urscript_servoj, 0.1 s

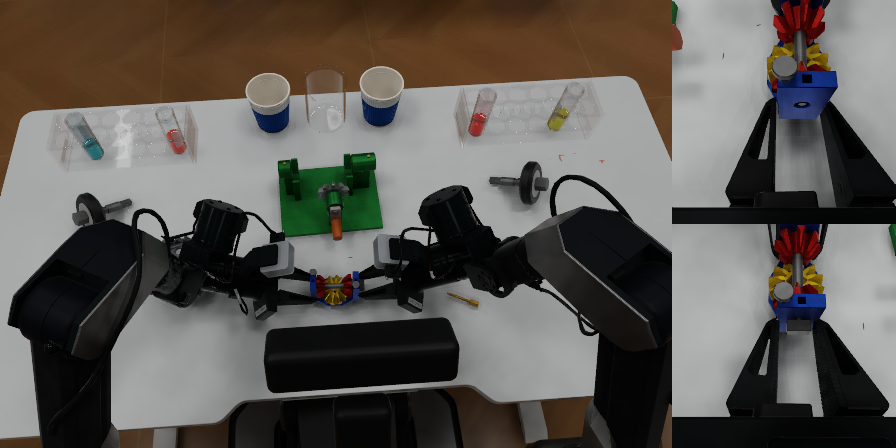R joints 31 114 -45 -21 42 -42, 275 -42 44, 4 82 -57, 100 -4 1, 23. L joints -27 121 -45 -24 -52 49, 280 48 27, -4 -86 -51, -100 5 0, 28. Camera -31 16 819, 47 -2 -88, -7 -100 -1
servoj([0.5401, 1.9979, -0.7790, -0.3582, 0.7294, -0.7355]) # right
rq_move(193) # right
servoj([-0.4665, 2.1140, -0.7822, -0.4156, -0.9078, 0.8481]) # left
rq_move(180) # left

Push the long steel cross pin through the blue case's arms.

rq_move(192) # right
rq_move(255) # left
